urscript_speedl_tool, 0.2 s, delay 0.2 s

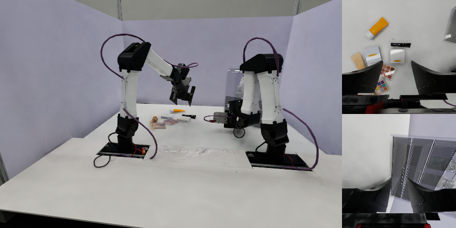R 386 354 966, 21 29 94, 7 -96 28, 44. L 76 287 1073, 30 65 70, 91 1 -41, 85. Camera 403, 0 32 95, 100 0 0

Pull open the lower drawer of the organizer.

speedl(in_tool([0.000, 0.000, 0.000, 0.01, 0.00, -0.01]), a=5) # right
rq_move(124) # right
speedl(in_tool([0.000, 0.000, 0.000, 0.00, 0.00, 0.00]), a=5) # left
rq_move(1) # left
